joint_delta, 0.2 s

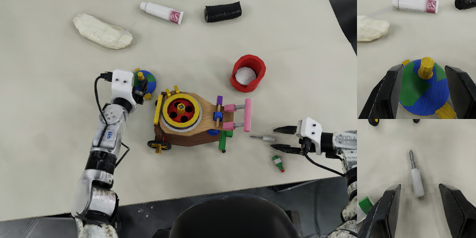R joints -35 -59 43 54 51 -30 77, 271 -241 15, 36 78 -51, 91 -42 0, 40. L joints -60 32 -29 45 -42 9 -8, 478 113 67, 89 -35 -31, -36 -93 1, 44. Camera 94 49 686, 37 -5 -93, -13 -99 0

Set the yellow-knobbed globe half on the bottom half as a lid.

R491515507508489496497493 L469471493587517460471493
